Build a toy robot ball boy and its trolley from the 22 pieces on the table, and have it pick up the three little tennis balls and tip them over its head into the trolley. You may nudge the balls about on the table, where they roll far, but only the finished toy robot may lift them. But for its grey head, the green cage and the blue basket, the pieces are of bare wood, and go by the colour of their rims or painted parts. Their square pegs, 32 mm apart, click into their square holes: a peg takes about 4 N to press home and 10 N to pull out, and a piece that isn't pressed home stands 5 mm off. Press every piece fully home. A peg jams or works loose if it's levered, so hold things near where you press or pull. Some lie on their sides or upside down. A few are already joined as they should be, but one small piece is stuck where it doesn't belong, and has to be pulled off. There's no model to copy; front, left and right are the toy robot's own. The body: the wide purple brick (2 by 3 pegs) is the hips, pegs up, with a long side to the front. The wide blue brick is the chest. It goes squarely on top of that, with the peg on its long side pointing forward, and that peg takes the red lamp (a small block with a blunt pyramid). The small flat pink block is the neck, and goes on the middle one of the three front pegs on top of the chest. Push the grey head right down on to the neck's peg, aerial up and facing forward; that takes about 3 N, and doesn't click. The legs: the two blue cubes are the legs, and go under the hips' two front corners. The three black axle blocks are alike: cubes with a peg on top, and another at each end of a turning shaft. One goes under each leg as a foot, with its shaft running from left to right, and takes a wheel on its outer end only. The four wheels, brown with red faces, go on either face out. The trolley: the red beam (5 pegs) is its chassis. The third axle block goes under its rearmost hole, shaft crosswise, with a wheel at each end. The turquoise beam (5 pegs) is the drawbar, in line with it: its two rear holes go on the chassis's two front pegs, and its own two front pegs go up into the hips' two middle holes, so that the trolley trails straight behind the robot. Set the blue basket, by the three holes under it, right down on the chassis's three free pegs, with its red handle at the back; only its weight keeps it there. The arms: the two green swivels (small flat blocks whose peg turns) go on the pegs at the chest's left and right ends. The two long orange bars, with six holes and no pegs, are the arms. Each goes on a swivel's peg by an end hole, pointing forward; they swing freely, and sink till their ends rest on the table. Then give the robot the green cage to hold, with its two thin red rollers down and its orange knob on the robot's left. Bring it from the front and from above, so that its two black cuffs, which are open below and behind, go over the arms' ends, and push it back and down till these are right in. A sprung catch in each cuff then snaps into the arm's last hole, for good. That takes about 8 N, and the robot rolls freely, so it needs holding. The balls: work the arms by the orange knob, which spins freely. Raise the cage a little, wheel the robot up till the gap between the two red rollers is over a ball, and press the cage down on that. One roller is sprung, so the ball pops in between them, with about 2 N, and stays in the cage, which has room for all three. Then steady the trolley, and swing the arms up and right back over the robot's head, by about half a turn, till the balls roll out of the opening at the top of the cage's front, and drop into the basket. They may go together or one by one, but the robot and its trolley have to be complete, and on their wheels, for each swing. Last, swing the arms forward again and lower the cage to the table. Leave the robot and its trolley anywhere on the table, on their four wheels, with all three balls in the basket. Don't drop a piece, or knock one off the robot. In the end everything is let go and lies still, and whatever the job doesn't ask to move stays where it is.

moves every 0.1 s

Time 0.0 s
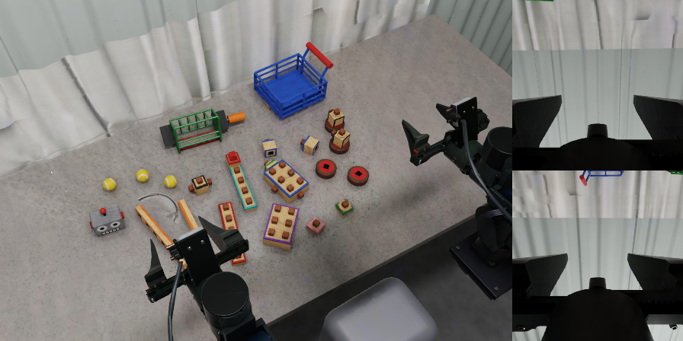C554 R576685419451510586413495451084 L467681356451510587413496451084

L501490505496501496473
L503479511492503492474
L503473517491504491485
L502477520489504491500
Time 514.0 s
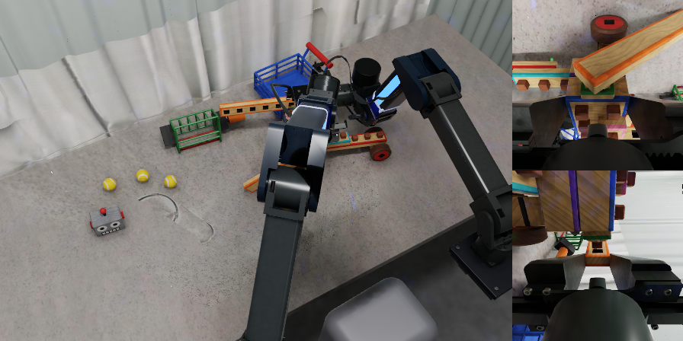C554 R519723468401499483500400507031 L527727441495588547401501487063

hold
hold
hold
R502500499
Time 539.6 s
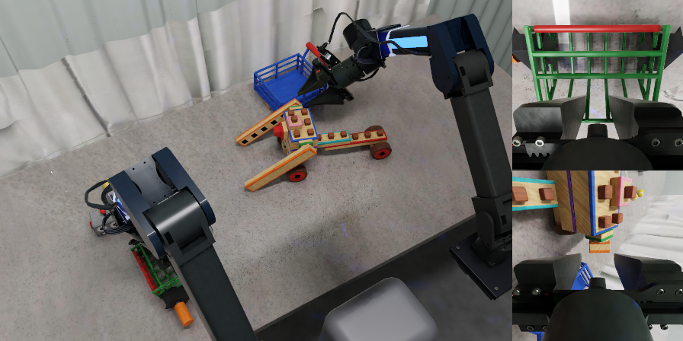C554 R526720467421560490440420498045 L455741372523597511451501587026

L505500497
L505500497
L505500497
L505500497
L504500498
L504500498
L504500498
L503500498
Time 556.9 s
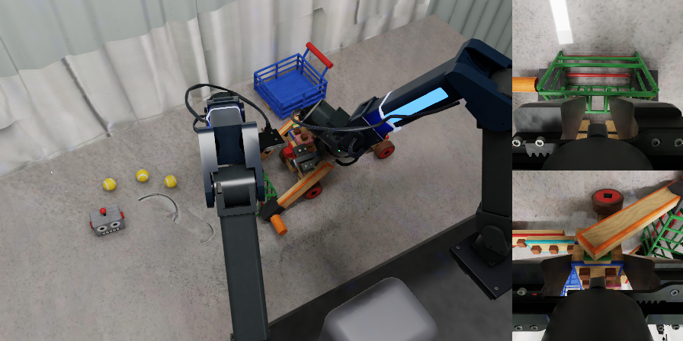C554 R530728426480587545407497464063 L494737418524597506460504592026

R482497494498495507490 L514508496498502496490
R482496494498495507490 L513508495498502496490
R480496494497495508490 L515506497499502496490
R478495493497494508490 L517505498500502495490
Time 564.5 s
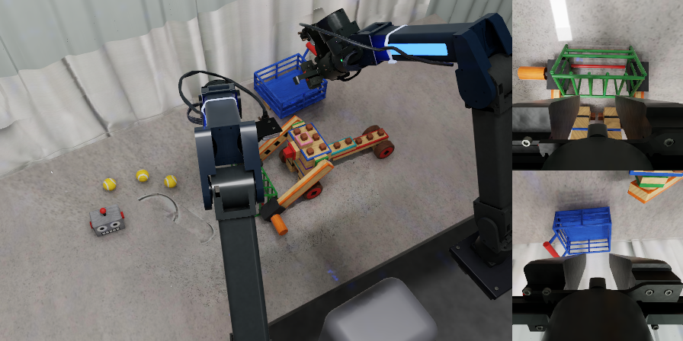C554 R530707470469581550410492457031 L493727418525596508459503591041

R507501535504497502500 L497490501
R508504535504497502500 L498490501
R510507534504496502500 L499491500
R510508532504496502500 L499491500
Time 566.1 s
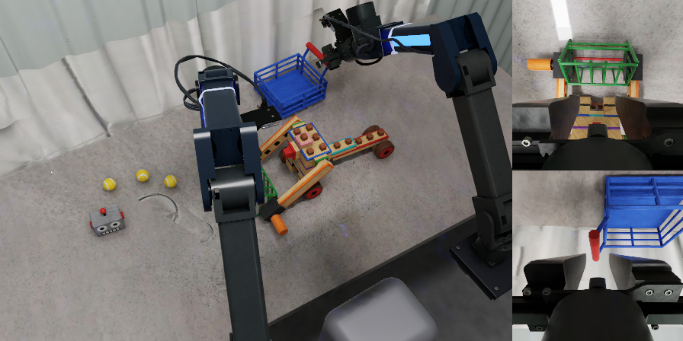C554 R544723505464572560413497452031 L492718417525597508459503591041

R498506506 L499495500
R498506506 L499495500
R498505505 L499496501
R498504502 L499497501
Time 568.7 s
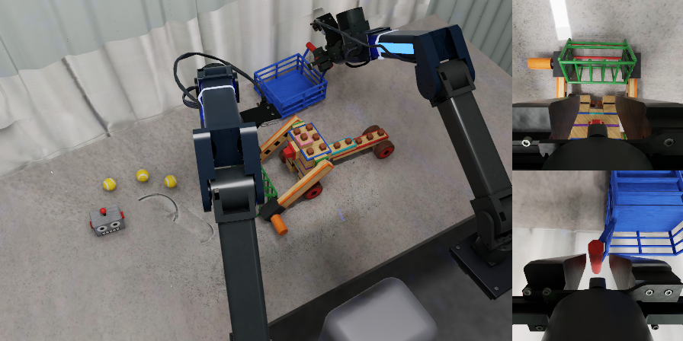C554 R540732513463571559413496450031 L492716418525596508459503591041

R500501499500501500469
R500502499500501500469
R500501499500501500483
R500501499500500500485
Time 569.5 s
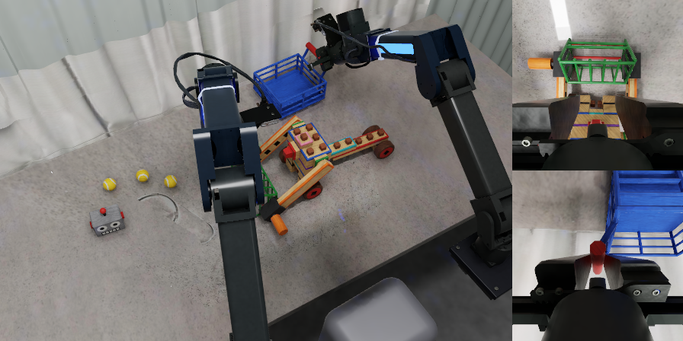C554 R540733513463571560413496451016 L492716418525596508459503591041

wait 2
R502488499
R504476499
R514466498
R523459499502501501490
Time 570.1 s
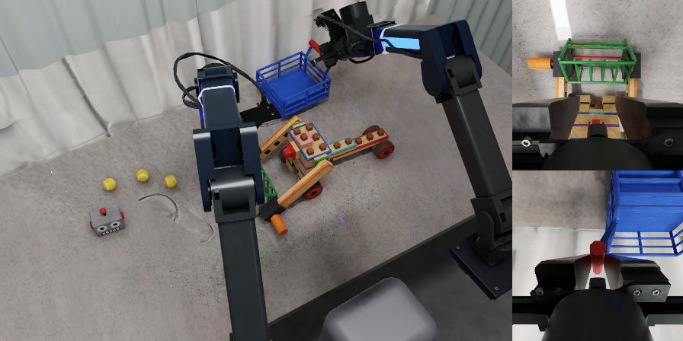C554 R543726510464573558413496451016 L492716418525596509459503591041

R531465497
R533472494502501501490
R528478493
R526478491503500502490
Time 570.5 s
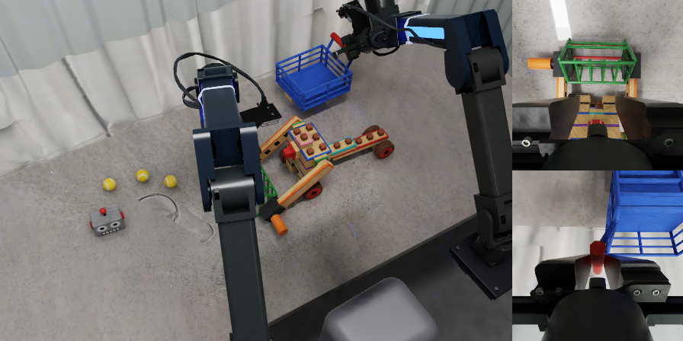C554 R556719507467574559411497454016 L492716418525596509459503591041

R526476489503500502490
R527476490503501502490
R528478488504501502490
R528480485504500502490
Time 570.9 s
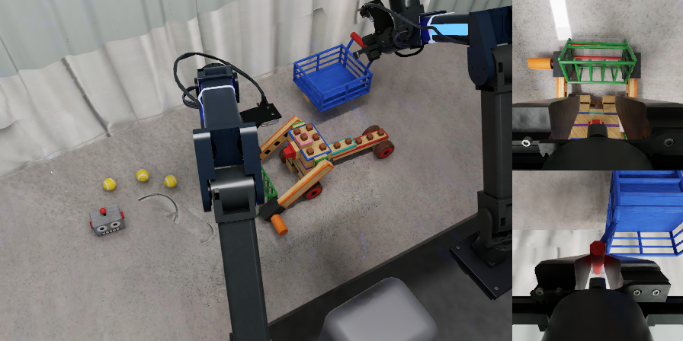C554 R567714500468574559410497456016 L492716418525596509459503591041

R526481485503500502490
R524480484504500502490
R524482481504500502490
R523483481504500502490
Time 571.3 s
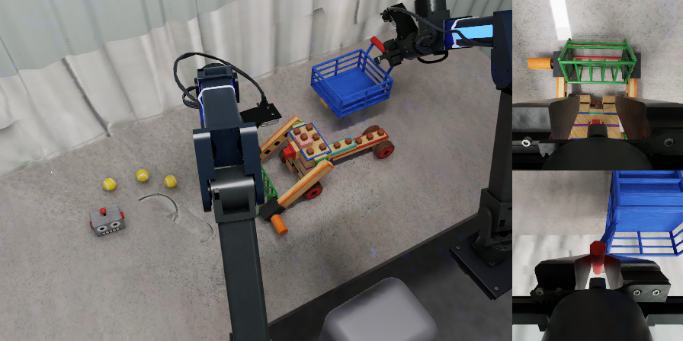C554 R578710491470574560409497458016 L492716418525596509459503591041

R523485480504500502490
R522486478504500502490
R521486477503500502490
R519488476504500502490
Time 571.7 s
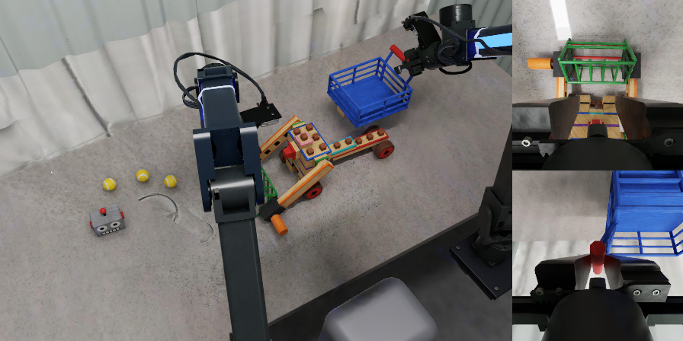C554 R588708480471574561408496460016 L492716418525596509459503591041

R518489474504500502490
R515491477504500502490
R512492480504499501490
R509494482504499501490
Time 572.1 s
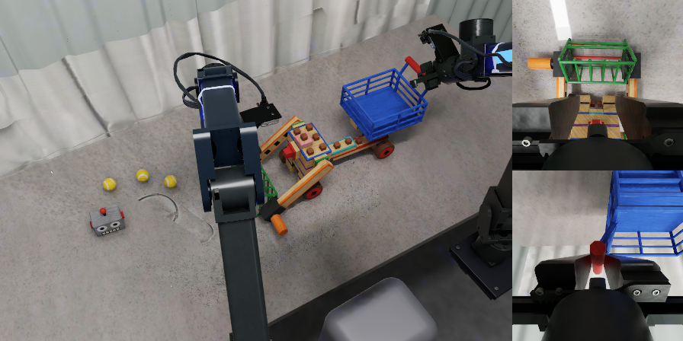C554 R594708469472573562408497462016 L492716418525596509459503591041

R508494485504499502490
R504493494504499502490
R501495497504499502490
R499498497504499501490
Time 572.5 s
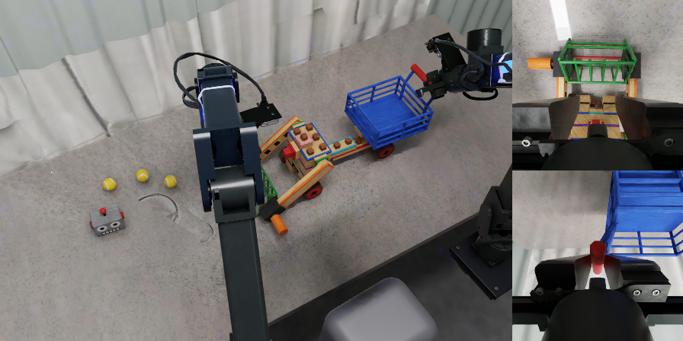C554 R596710464472573562407496463016 L492716418525596509459503591041

R500499496503499501490
R500496500504499501490
R499496502504499502490
R498497503504499502490
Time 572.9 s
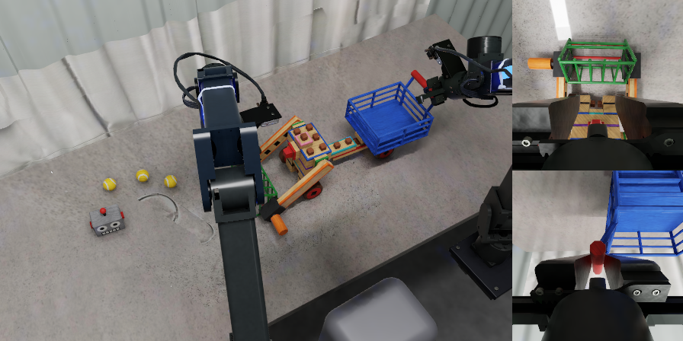C554 R596712462472573562407496463016 L492716418525596509459503591041

R497498503503499502490
R496499503503499502490
R496499503503499502490
R496496504503500502490
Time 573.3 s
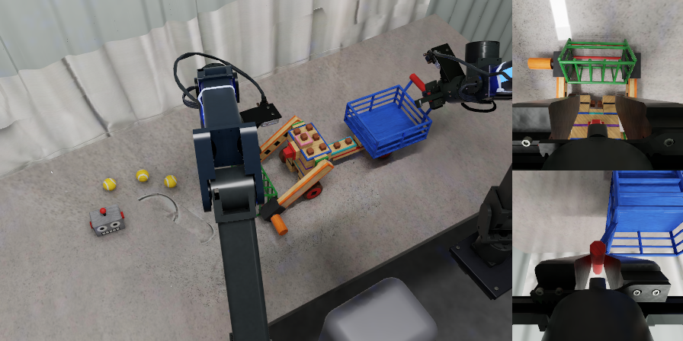C554 R596714462472573562407496462016 L492716418525596509459503591041

R497494505503500502490
R498493505503500501490
R499493504
R499494504
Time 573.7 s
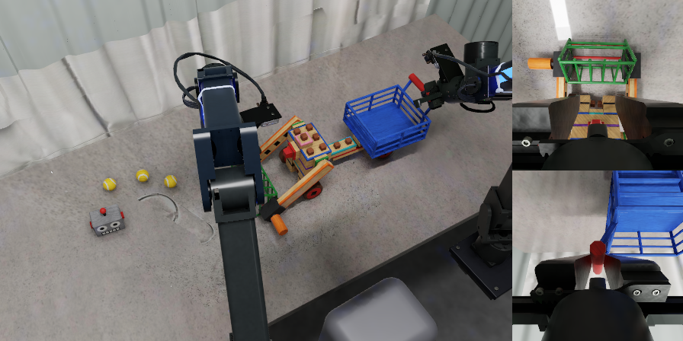C554 R595714462472573563407496463016 L492716418525596509459503591041

R499494504
R499494504
R499495502
R499497502
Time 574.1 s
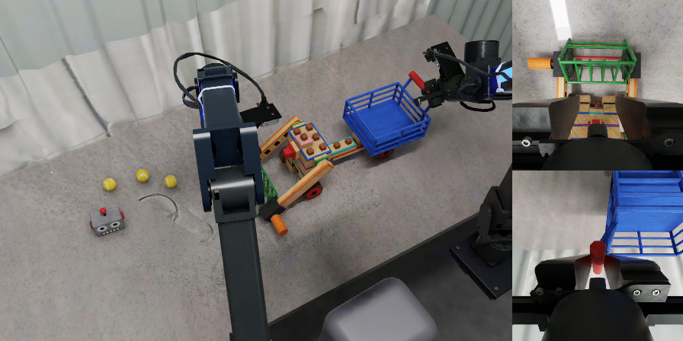C554 R595713463471571564407496462016 L492716418525596509459503591041

R500498501
hold
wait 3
R501501501
R501503502500499500490
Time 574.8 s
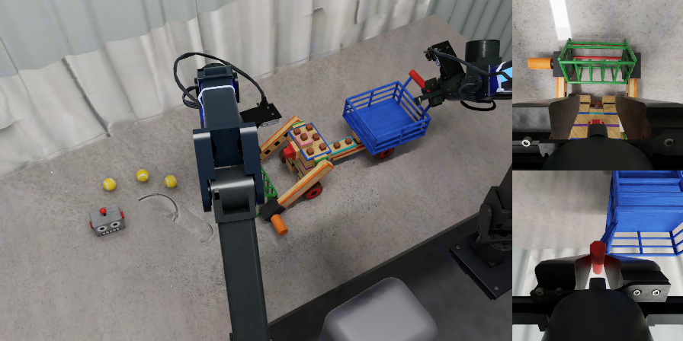C554 R595713463471571564407496462016 L492716418525596509459503591041

R501505502
R500505500
R500505500
R499505499
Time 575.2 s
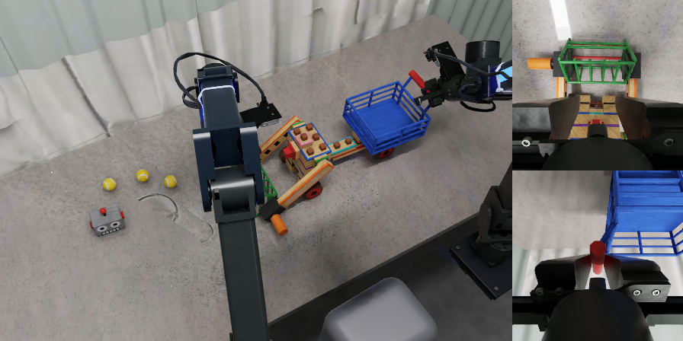C554 R596714464470571564408496462016 L492716418525596509459503591041

R498505498
R497503498
R497502498
R499502499
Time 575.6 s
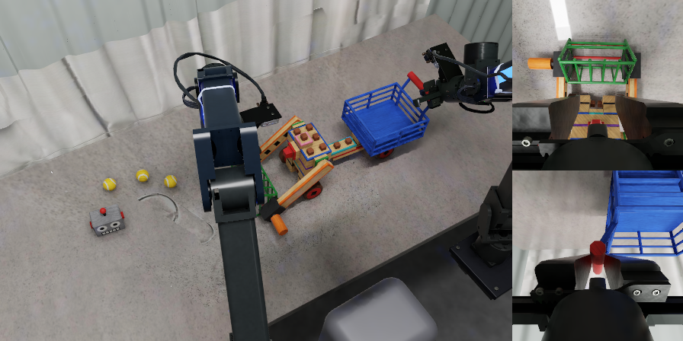C554 R595714463470571564408496461016 L492716418525596509459503591041

R500502499
hold
hold
hold
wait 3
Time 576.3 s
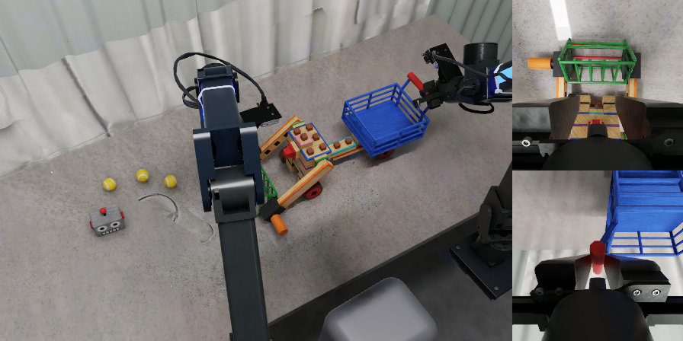C554 R595715463470571564408496462016 L492716418525596509459503591041

hold
R500502499
R500503499
R500503500
R500502500
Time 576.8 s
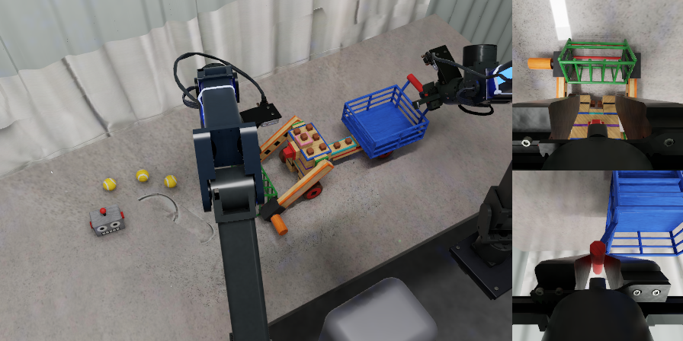C554 R595716463470571564408496462016 L492716418525596509459503591041

R500502500
R500503500
R501504500
R501504500
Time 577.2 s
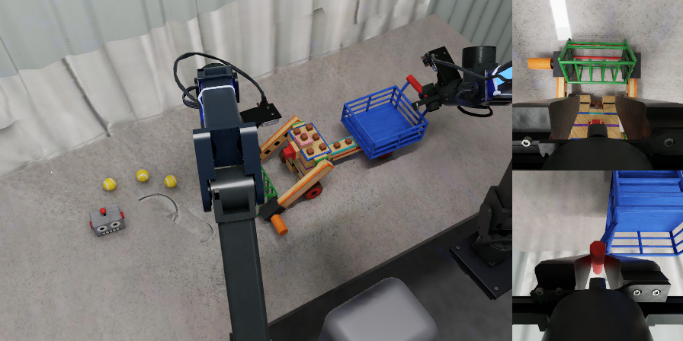C554 R595717463470571564408496462016 L492716418525596509459503591041

R501503500
R501503500
R501504499
R501504499499500499490
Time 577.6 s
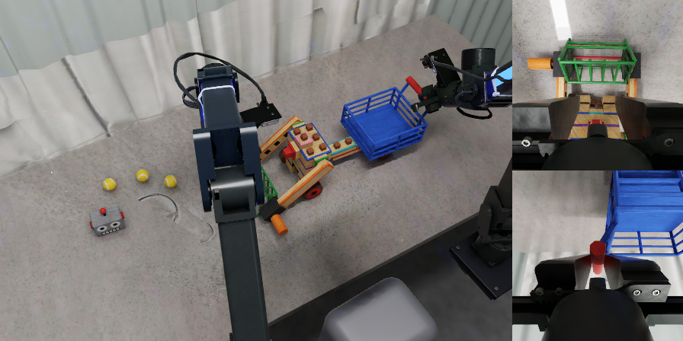C554 R595718463470571564408496462016 L492716418525596509459503591041

R502503499
R503503498
R503503498
R502503498
R502503498
R502503498
R502503498
R502503498
R502503499
R502503499
R502502499
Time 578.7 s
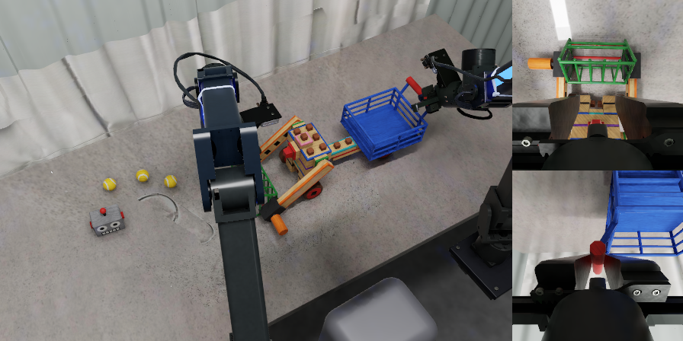C554 R595718463470571564408495462016 L492716418525596509459503591041

R502502498
R501502498
R501502498
R501502498
R501502499
R501502499
R501502499
R501502498
R501501498
R501501499
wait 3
R500500500500500500516
R500500500500500500515
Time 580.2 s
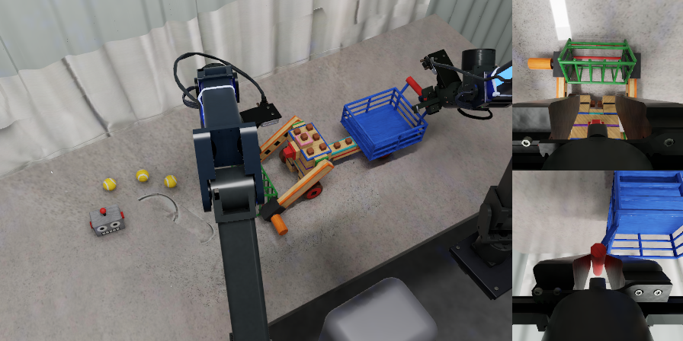C554 R596720462472573562408497462024 L492716418525596509459503591041

R499499500500500502512
R495492506503500504500
R495492506503500504500
R496494505502500503500
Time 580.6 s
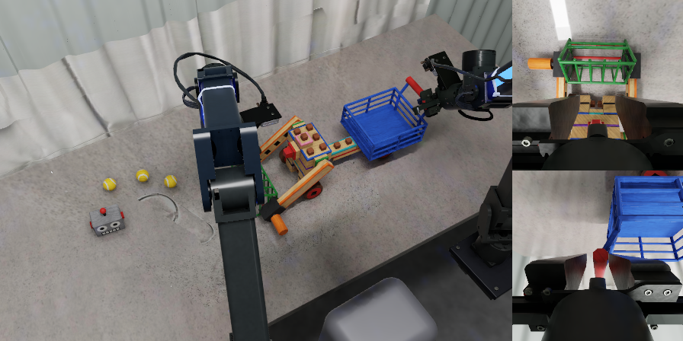C554 R596719462471572563408497462030 L492716418525596509459503591041

R497496503
R499496500 L485504502502493499540
R500496498 L471507505504485499540
R500498498 L476506506504487499529
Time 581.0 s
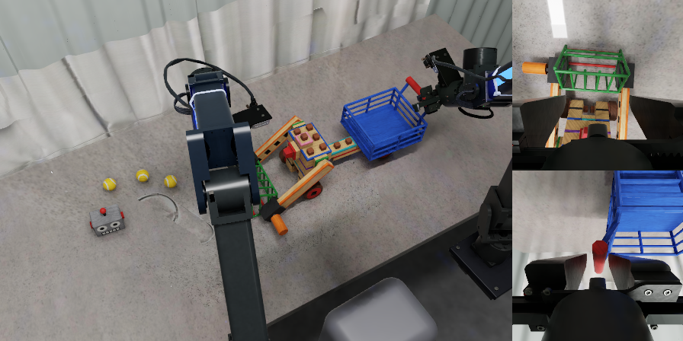C554 R596717463470571564408496462030 L486718418524596513450501587078

R501500497 L475505506504486499510
R501500496 L473506505505484498500
R501500496 L477504504504487498500
R502500496 L474503504505486498500
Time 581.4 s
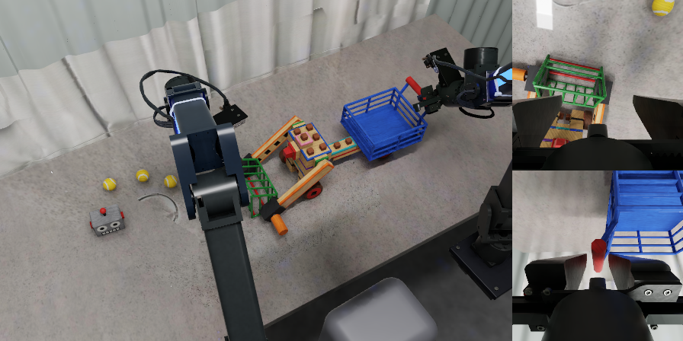C554 R596717462470571564408496462030 L476720418522595521436498577083

R502500496 L472504503505484498500
R502500497 L478504502504487498500
R502500497 L475504501505486498500
R502499496 L472504500506484498500
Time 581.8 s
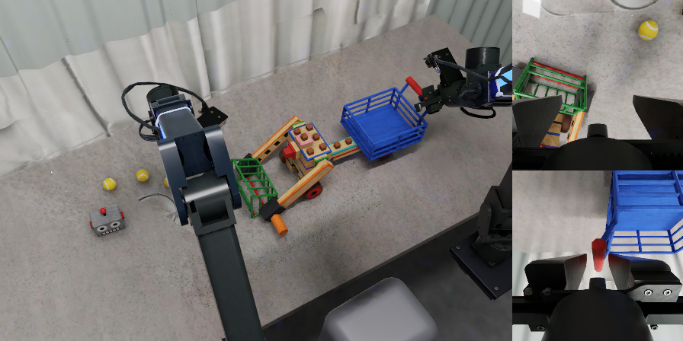C554 R596716461470571564408496462030 L468722418519594529423495564083

R502500497 L477502501505488499500
R502500496 L475502499505487499500
R502500496 L472503497506484498500
R501500497 L476502498505487498500
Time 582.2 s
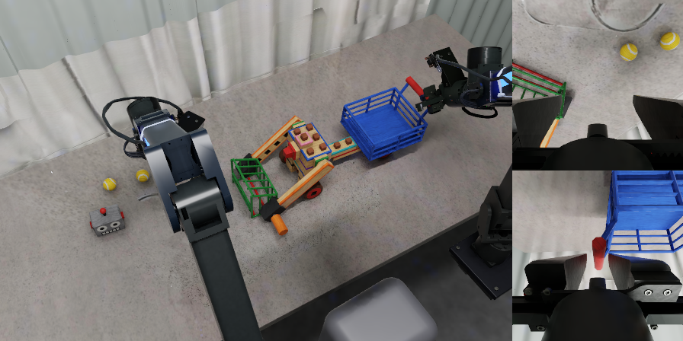C554 R596715461470571564408495462030 L458724416514592537413494549083

R502500496 L474503497506487498500
R502499496 L472505495507485498500
R502499497 L477505496506488498500
R502500496 L475507495506487499500
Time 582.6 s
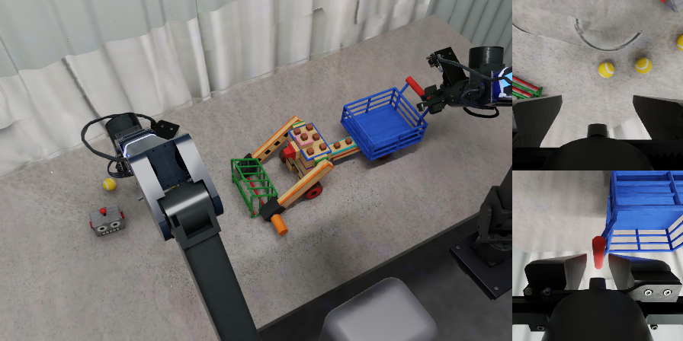C554 R597715460470571564408495462030 L448727413508589544406493533083

R502499496 L474509494507486499500
R501500497 L476508494506487499500
R502500496 L475508492507486498500
R502499496 L474511489508485498500
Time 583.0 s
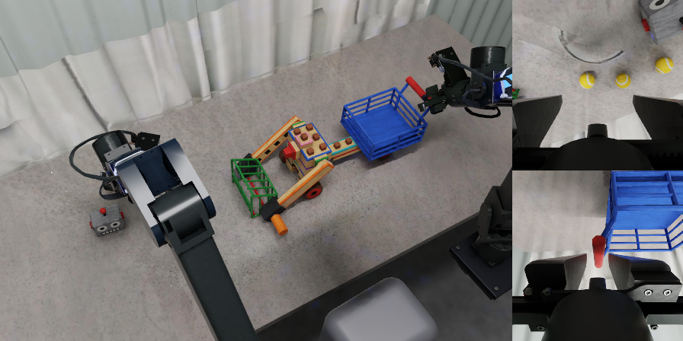C554 R597714459470571564408495462030 L440731409502586550401493516083

R502499496 L477509490507488499500
R502499496 L475508489507487499500
R502499496 L475510486508485499500
R501500496 L479508487507488499500
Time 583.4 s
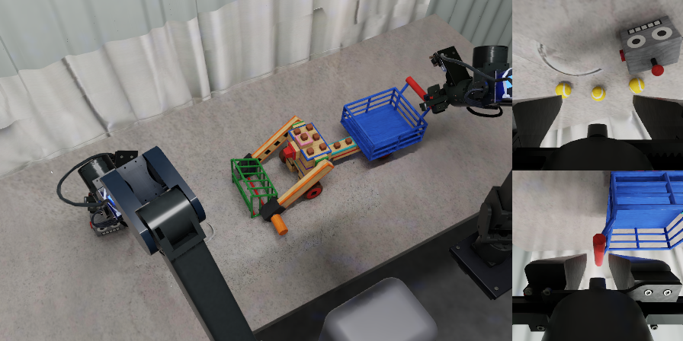C554 R597713458470571564408495462030 L431735403494582556400494497083

R501500496 L478507485507487499500
R502499496 L480507483508487499500
R502499496 L481506484507488499500
R502500496 L483504488507489499500
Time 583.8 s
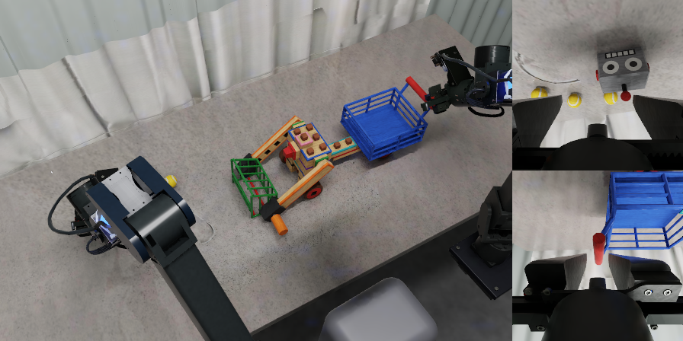C554 R598712458470571564408495462030 L424738397485578560402496481083

R501500496 L487504490507491499500
R502500497 L488505489506492499500
R501500497 L490504492505493500500
R501501497 L494501496503496500500
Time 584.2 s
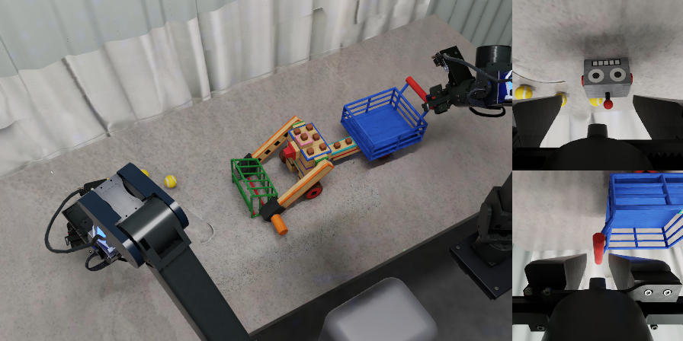C554 R598711457470571564408495462030 L421739393481575563404498472083

R501501497 L495503499503497500500
R501500497 L494505500502497500500
R502500497 L494507500502497500500
R502500497 L493506501502497500500
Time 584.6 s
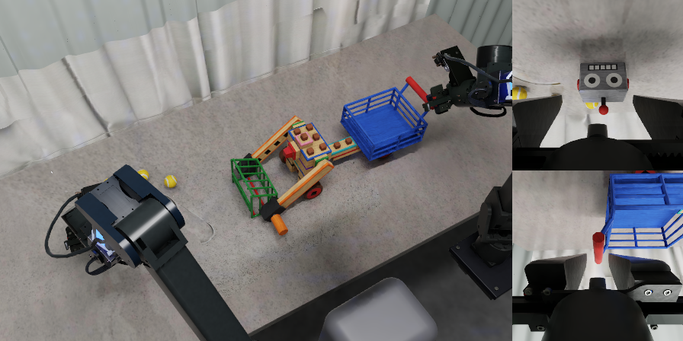C554 R598711457470571564408495462030 L419742393479575563405500469083

R501501497 L492505501503496501500
R501500498 L493503501502497501500
R501501498 L495501500
R501501498 L497501500
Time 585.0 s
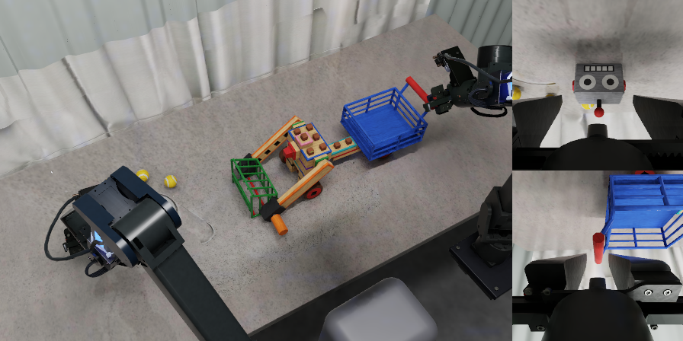C554 R598711456470571564408495462030 L418743393478573564405500467083

L498501500
L498500500
L498500500
hold
hold
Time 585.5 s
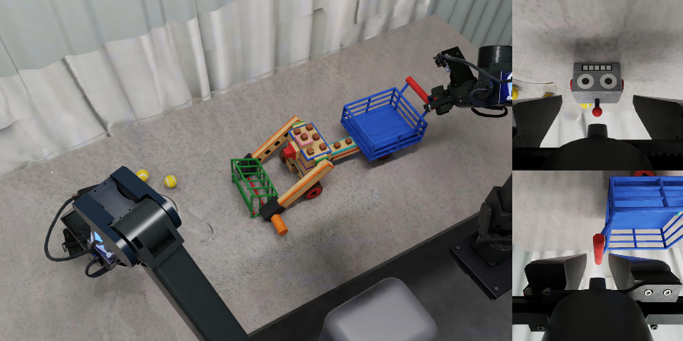C554 R599711456470572563408495462030 L417743393477573564406500467083

hold
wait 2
L498507505
L496513511
L495515514
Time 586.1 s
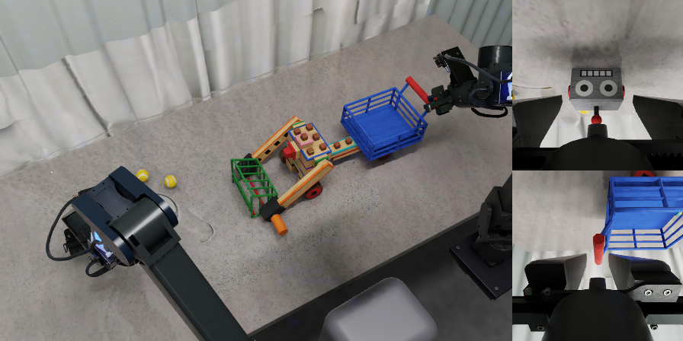C554 R599711456470572563408495462030 L416746395477573564406500466083

L495512515
L496507510
L498506508
L497506508
